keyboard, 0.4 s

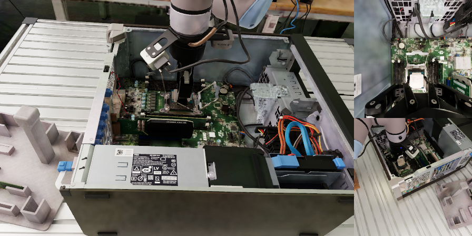R 47 438 484, 0 100 0, 2 0 -100, 44. Camera 492, 6 73 68, 100 -8 0

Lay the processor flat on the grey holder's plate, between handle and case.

> r10 x6
